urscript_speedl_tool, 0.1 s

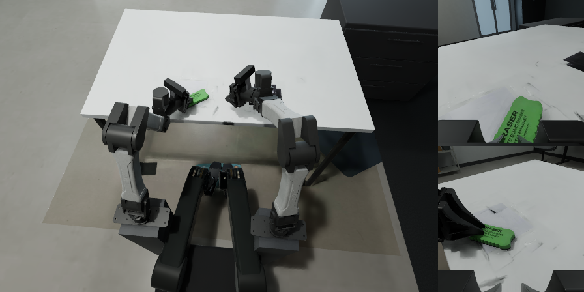R 60 774 681, -72 37 58, 64 4 77, 25. L -115 827 718, 56 20 81, 81 8 -58, 18. Camera 852, 2 87 50, 100 -2 0

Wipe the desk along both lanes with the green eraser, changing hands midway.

speedl(in_tool([-0.004, 0.001, 0.044, 0.15, 0.08, -0.03]), a=5) # right
rq_move(183) # right
speedl(in_tool([0.025, 0.112, 0.073, -0.16, 0.01, 0.07]), a=5) # left
rq_move(187) # left
